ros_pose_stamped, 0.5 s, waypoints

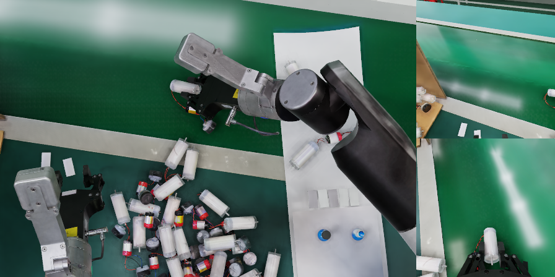R 532 -6 51, 40 59 -70, 83 -56 0, 20. L 411 195 111, 79 1 -62, 1 -100 0, 35. Camera 271 16 955, 19 -3 -98, -18 -98 0
right_pose: {position: {x: 0.5321, y: -0.0064, z: 0.0508}, orientation: {x: -0.815, y: -0.434, z: -0.340, w: 0.179}}
right_gripper: {position: 0.0199}
left_pose: {position: {x: 0.4107, y: 0.1954, z: 0.1114}, orientation: {x: -0.900, y: -0.007, z: -0.436, w: 0.001}}
left_gripper: {position: 0.0354}

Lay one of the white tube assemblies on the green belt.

right_pose: {position: {x: 0.5331, y: -0.0062, z: 0.0466}, orientation: {x: -0.815, y: -0.434, z: -0.341, w: 0.179}}
right_gripper: {position: 0.0333}
left_gripper: {position: 0.0364}
